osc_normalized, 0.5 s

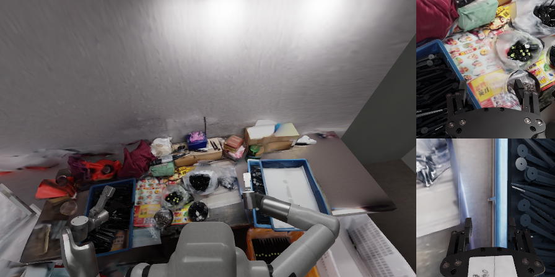R 457 -244 88, 52 -19 -83, -2 -98 21, 51. L 357 426 238, 73 -33 -59, -37 -93 6, 70. Camera -93 -8 1206, 67 1 -74, -1 -100 -1

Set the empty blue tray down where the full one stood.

[-0.062, -0.066, 0.540, 0.010, 0.013, 0.029, -0.49, 0.000, 0.000, 0.000, 0.000, 0.000, 0.000, -1.00]
